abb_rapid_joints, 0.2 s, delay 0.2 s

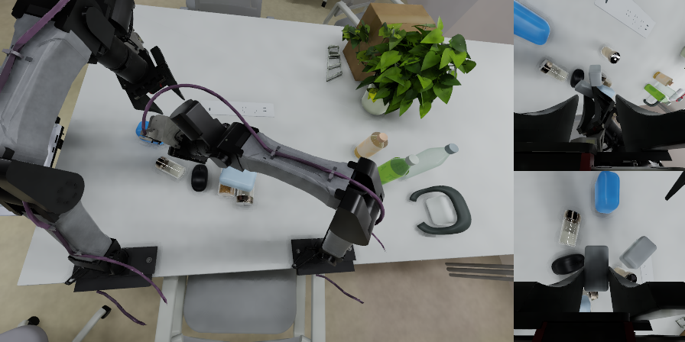R joints 56 110 90 -27 1 -27, 299 99 151, 41 56 -72, 91 -24 33, 40. L joints -14 112 124 -81 14 -42, 375 148 252, 27 -33 -90, 37 -83 41, 66. Camera 7 3 707, 36 -14 -92, -5 -99 14
T_ROB_R: MoveAbsJ [56.2,110.0,90.5,-26.9,1.4,-26.8], vmax, fine, tool0;
T_ROB_R: g_MoveTo 39.9;
T_ROB_L: MoveAbsJ [-14.0,111.9,123.6,-81.1,14.4,-42.3], vmax, fine, tool0;
T_ROB_L: g_MoveTo 65.6;

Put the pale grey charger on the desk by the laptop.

T_ROB_R: MoveAbsJ [56.1,108.5,92.8,-25.5,1.2,-28.3], vmax, fine, tool0;
T_ROB_R: g_MoveTo 20.4;
T_ROB_L: MoveAbsJ [-14.0,111.9,124.5,-81.1,14.9,-42.0], vmax, fine, tool0;
T_ROB_L: g_MoveTo 65.1;
